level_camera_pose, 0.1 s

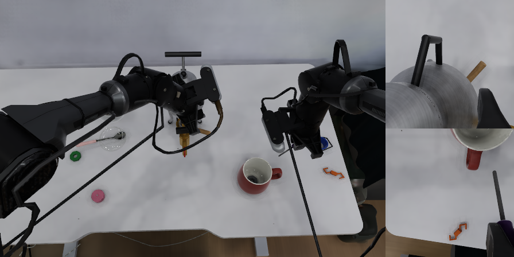R 254 630 316, 12 99 -4, -19 6 98, 12. L 19 613 396, 41 85 32, 29 21 -93, 27. Camera 850, 1 87 49, 100 -1 0
R563657329512599496481506598012 L505653349541585532529521407027

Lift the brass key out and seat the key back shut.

R563657329512599496481506598000 L499650345538590521523513404027
